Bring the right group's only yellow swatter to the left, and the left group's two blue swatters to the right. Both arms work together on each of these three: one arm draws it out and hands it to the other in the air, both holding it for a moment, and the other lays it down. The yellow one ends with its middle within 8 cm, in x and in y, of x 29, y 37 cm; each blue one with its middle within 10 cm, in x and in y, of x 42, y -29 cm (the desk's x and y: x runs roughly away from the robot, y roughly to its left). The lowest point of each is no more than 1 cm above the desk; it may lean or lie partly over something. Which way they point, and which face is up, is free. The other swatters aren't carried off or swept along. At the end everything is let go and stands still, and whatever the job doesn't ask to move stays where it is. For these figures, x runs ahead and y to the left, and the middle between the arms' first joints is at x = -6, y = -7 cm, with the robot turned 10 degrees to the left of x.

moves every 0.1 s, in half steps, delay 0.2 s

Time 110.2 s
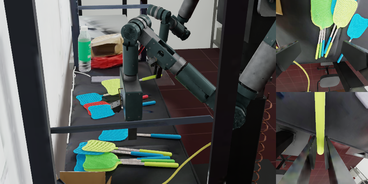C525 R519650616490598517450480584012e554615675 L492629470499600510486490599080e559607450

L485502663503492488500e444454541
L497504653500490488500e446450542
L507508640497488490500e452450542
L515510623493486489500e457450541
L519510603491486489500e461450539
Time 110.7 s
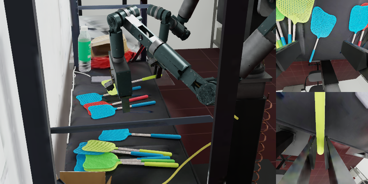C525 R519650616490598517450480584012e554615675 L487631513508599515477488596080e545596460

L518510583491484491500e467454536
L516512567491484495500e474460531
L512510548490486497500e481466526
L508508531492490497500e485474520
L504504519496494498500e492484513
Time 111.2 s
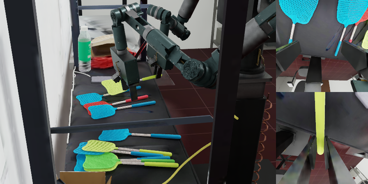C525 R519650616490598517450480584012e554615675 L492634537514599509462497592080e537585469

L501500506e497494506
hold
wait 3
R496502485e500502488
R487506446494504499490e498508453
R479506397486508500490e497514413
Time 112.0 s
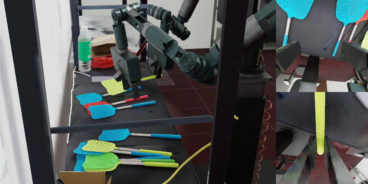C525 R519650615490598518450480584012e554616670 L492635540515599507458500591080e535581472

R478502356482510498490e497510379
R481496328482510496490e498502353
R491484315482508498490e504488343
R503472317482504498490e509476350
R510466338486500496490e511468368
